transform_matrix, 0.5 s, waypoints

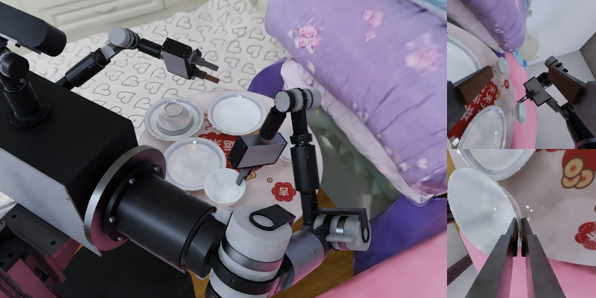R 344 -248 90, -32 20 -93, 79 -49 -38, 3. L 568 -21 221, 15 -98 -14, -33 -18 93, 74. Camera -252 -548 1059, 54 32 -78, 52 -85 0
right matrix: 0.526 0.789 -0.317 0.344 0.850 -0.486 0.202 -0.248 0.005 -0.376 -0.927 0.090; gripper: 0.003
left matrix: 0.932 -0.331 0.145 0.568 0.089 -0.179 -0.980 -0.021 0.350 0.927 -0.137 0.221; gripper: 0.074

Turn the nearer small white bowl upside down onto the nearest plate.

right matrix: 0.525 0.789 -0.318 0.344 0.851 -0.485 0.202 -0.248 0.005 -0.377 -0.926 0.090; gripper: 0.000
left matrix: 0.948 0.095 0.303 0.636 0.283 0.181 -0.942 -0.019 -0.144 0.979 0.144 0.255
